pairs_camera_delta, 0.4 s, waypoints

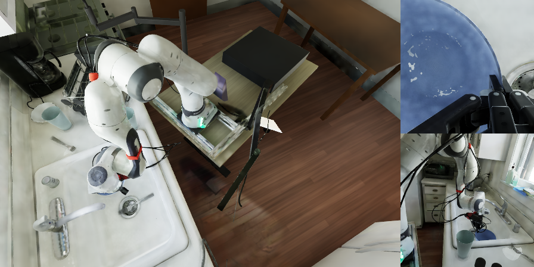R -415 281 983, -15 38 91, 84 53 -8, 4. Camera 904, 0 -48 -87

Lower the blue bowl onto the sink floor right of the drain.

position x=-2 y=+17 z=+25 rotation rx=-0.3 ry=-0.2 rz=+0.1 grip=-4
